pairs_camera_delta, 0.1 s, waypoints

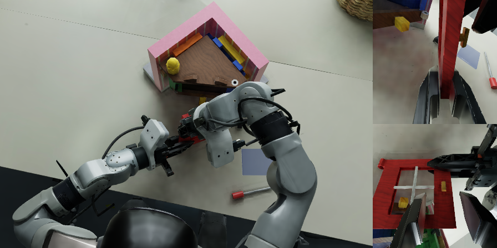R 10 10 841, -34 21 92, -87 31 -39, 40. L 6 37 896, 87 -30 39, 48 69 -54, 9. Camera 936, 0 -25 -97

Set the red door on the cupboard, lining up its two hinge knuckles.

R: position x=+8 y=-2 z=-25 rotation rx=-0.8 ry=-0.1 rz=-0.7 grip=+1 | L: position x=-1 y=-1 z=+1 rotation rx=-0.1 ry=+0.0 rz=-0.3 grip=-9
